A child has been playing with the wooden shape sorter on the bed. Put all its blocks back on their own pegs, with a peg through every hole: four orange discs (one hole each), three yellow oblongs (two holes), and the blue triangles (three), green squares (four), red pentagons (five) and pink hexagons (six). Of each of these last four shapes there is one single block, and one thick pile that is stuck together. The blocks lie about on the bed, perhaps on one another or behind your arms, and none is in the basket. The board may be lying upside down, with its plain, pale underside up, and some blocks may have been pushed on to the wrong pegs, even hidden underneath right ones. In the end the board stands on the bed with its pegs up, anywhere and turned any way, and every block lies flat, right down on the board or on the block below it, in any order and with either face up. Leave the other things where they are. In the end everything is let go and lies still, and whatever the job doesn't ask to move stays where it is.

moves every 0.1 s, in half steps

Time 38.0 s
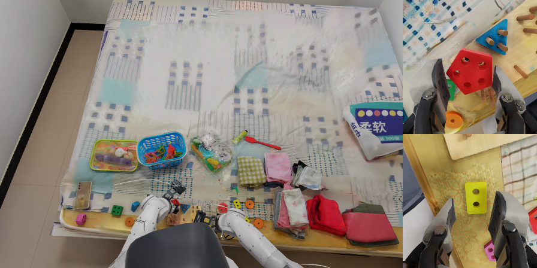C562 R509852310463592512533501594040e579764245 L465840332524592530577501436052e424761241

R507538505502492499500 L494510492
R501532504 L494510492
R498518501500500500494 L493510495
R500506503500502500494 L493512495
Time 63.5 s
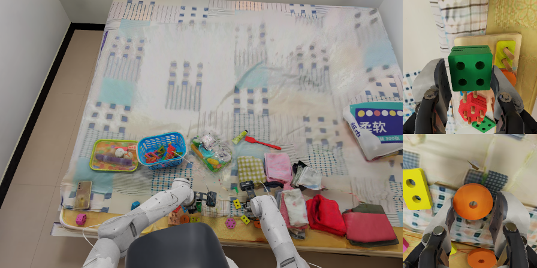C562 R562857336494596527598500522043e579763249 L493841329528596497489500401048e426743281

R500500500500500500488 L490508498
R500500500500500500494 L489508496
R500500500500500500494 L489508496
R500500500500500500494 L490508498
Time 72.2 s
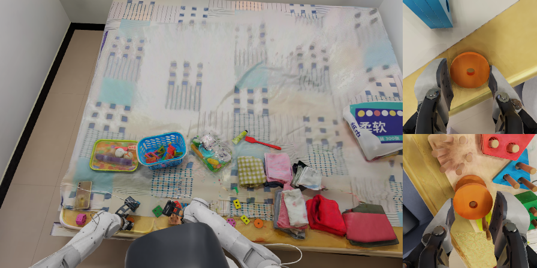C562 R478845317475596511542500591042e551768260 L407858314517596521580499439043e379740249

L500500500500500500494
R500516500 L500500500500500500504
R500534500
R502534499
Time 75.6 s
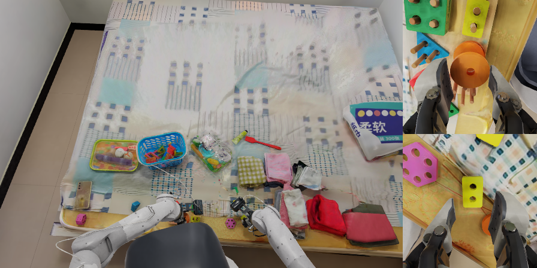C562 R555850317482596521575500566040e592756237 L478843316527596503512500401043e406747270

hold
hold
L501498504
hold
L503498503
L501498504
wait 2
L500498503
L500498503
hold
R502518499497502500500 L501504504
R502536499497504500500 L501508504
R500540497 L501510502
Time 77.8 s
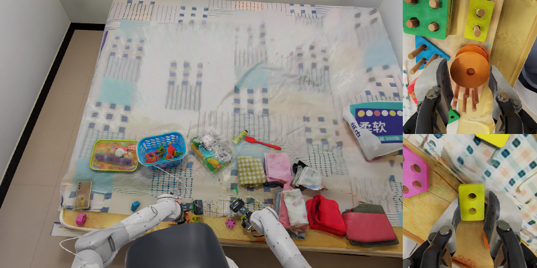C562 R555858317482596521577500564027e589758239 L478846317528596504512500401043e408748270

R500500500500500500494
R500500500500500500494
R500500500500500500504 L500518497
L500536497
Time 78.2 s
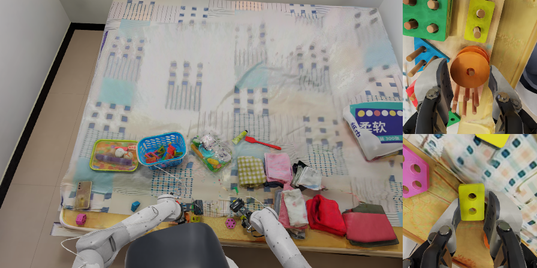C562 R555858317482596521577500564027e589758239 L478847317528596504512501401043e408748270

L497528497500500500514
L497512497498500501511
L499502498500498500507
hold
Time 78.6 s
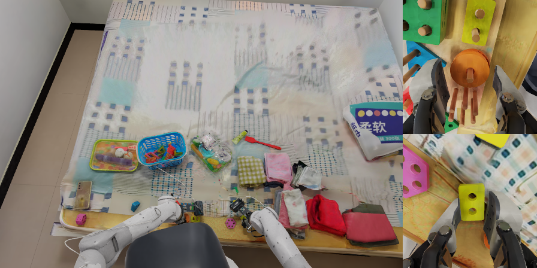C562 R555858317482596521577500564027e589758239 L479851317528596504512500401054e410749270

hold
L496500501
L497472503
L498444501
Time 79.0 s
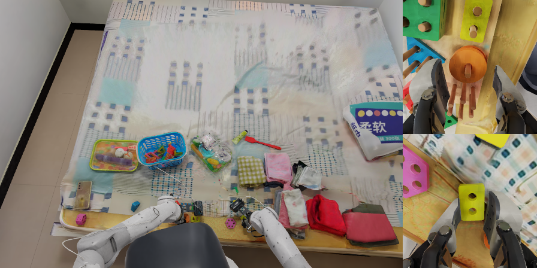C562 R555858317482596521577500564027e589758239 L478847316527596503512500401054e408748270

R499476498 L500440506502500499494
R497454500 L498448507502500499494
R479458502503492500500 L471472506500492500494
R460474502503484500500 L450492508502484499500
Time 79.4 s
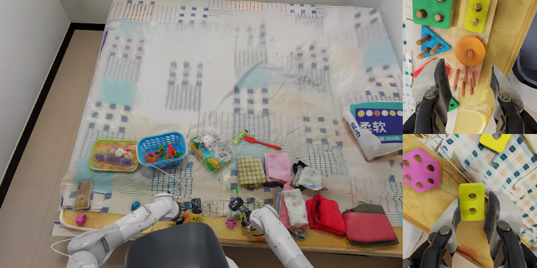C562 R552851317482596520574500567027e590757239 L475839317528596505516500401047e401746268

R419478497500470500500 L405502505500474500500
R385472503500460500500 L379500500500466500500
R360464505501454502500 L358502502500460503500e422484435
R359462506503452503500 L359502501500460500500e430482436
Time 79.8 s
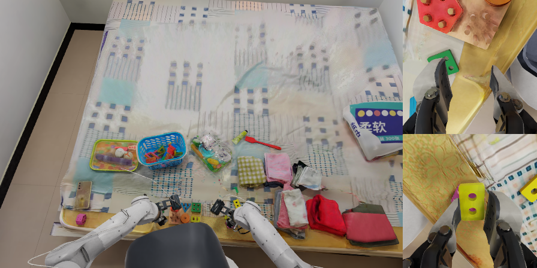C562 R529846316477596513552500585027e584761245 L450840318525596511539500408046e387743259

R356460506503450503500 L357502500499458498500
R358460505501450502500e426526552 L354502503498460501500
R372468506501456502500e423522552 L354502503500460503500
R383478507501462502500 L355502502501458502500
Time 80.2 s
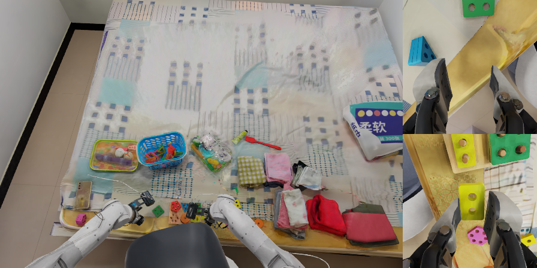C562 R502839316473596505521501598027e571765255 L422840318522596518564500423046e376737249

R416492506502470499500 L352504501500458500500
R437498503502476499500 L352504501498460501500
R470514502500488500500 L348502503500460503500e480484467
R487526500 L349502501500460503500e487490472
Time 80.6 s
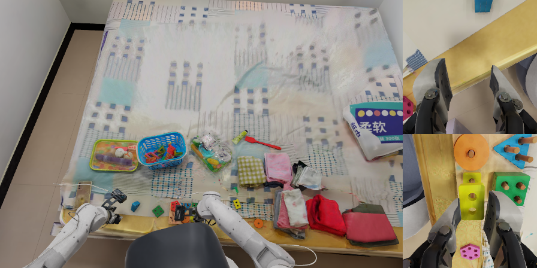C562 R491840317472596502507500600027e563766261 L393841319516596523583500445046e370732243

R502520499e503494513 L351504500498458501500
R499506498e509494514 L351502503500458503500
R503500503 L354502503501460502500
L357502500500460500500
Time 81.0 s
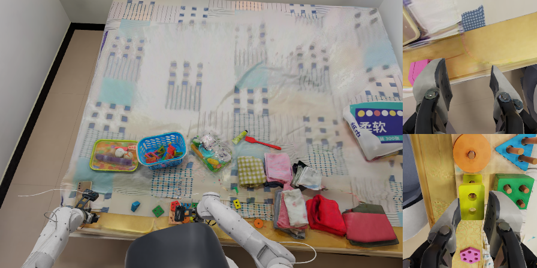C562 R491842317472596502507500600027e563765262 L364842318509596526596499471046e369731242

L379500502498466501500
L407498508501474502500
L448504507503484500500
L471510506500492500500
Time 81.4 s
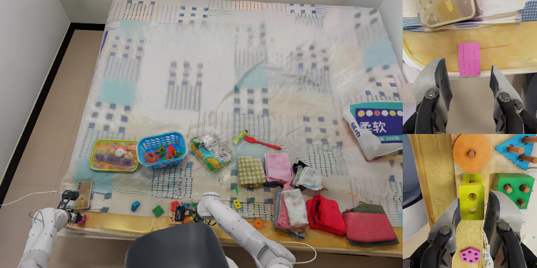C562 R491842317472596502507500600027e564765262 L347842319504596527599500486046e370732245

L494508505
Re505496509 L500502506
Re505496509 L500500503
hold
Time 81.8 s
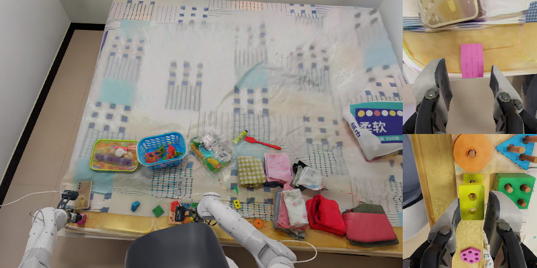C562 R491842317472596502507500600027e564765263 L346843319504596526599500487046e371733247

L501498504
L503498503
L503500503
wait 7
R501506502 L500510500500498500500
R501510502 L503520500501496502500
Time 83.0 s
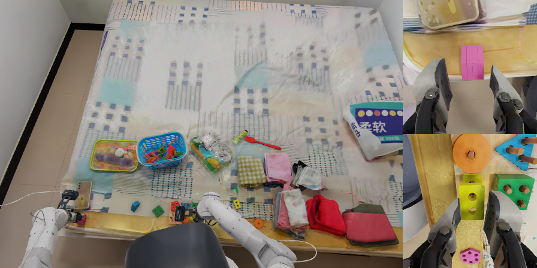C562 R491842317472596502507500600027e564765263 L347844319503596527599500488046e372734248

R503512500 L503536500
R502510499 L499546498
R500508500 L510524497
R500508500 L517496496
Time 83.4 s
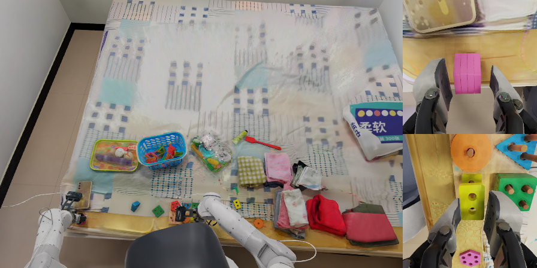C562 R491844317472596502508500600027e564765263 L349850319503596527599500489046e376737251

R499508498 L523484496
R497510500 L523482493
R497506500 L528486492
L528488492
